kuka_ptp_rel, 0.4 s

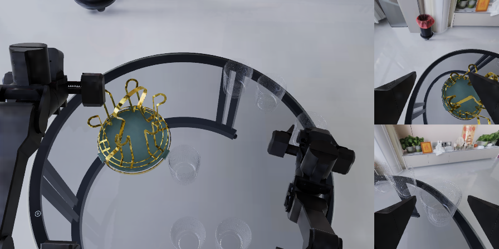R joints -15 72 16 34 0 0, 336 -320 101, 89 -24 -38, -26 -97 1, 86. L joints 0 69 73 -45 -1 0, 348 235 279, 76 3 -65, 3 -100 -1, 86. Camera -107 -36 952, 47 2 -88, 4 -100 0

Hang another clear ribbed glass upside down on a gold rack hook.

R: PTP_REL {A1 -0.18, A2 14.19, A3 1.46, A4 12.61, A5 -0.47, A6 -0.05}
R: GRIP(53.6)
